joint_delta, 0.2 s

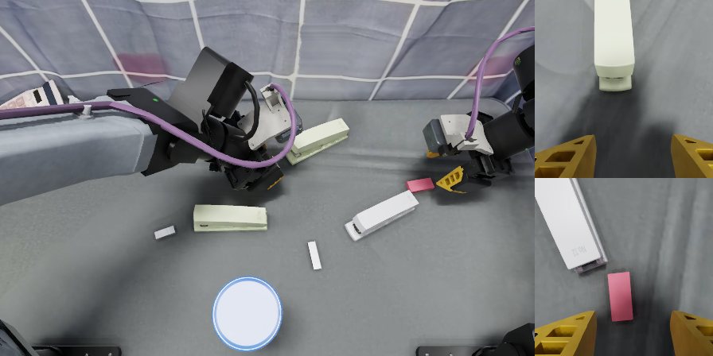R joints -9 104 68 -61 -29 -107, 296 -275 57, -4 50 -86, 99 10 1, 44. L joints -38 106 64 -16 18 19, 310 2 56, 21 -55 -81, -89 -44 7, 44. Camera 53 2 554, 41 0 -91, 0 -100 0

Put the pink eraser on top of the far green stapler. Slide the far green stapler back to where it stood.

R489512528430500434501 L482541572564472469502
